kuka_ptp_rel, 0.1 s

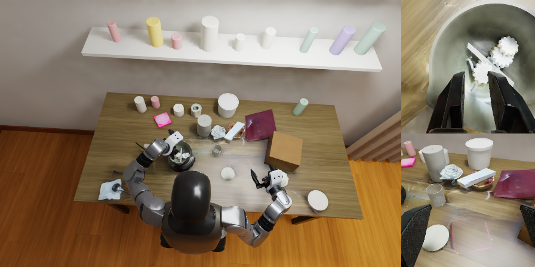R joints 4 -25 -58 -32 19 53 69, 233 -278 192, 89 38 -26, 37 -93 -7, 82. L joints -64 48 -28 -7 -44 92 -26, 325 107 125, 31 -34 -89, -71 -70 2, 20. Camera -116 -20 1149, 47 1 -88, 6 -100 2

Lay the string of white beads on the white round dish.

L: PTP_REL {A1 -2.04, A2 -0.90, A3 -3.67, A4 4.32, A5 0.84, A6 -2.16, A7 -1.28}
L: GRIP(13.5)
